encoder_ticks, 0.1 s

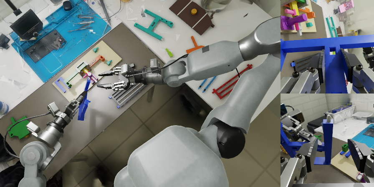R joints -114 -31 56 131 97 27 -2, 424 13 230, 50 85 -16, 83 -53 -17, 50. L joints 61 -20 -23 -124 -148 32 -17, 426 97 180, 43 -84 -34, -4 -39 92, 24. Camera 98 34 1074, 22 -14 -96, -55 -84 0
755,1692,2686,3535,3148,2358,2029,50,2745,1817,1791,639,368,2418,1852,24

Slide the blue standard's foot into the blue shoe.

730,1692,2714,3544,3140,2351,2049,50,2735,1841,1811,639,366,2405,1875,0
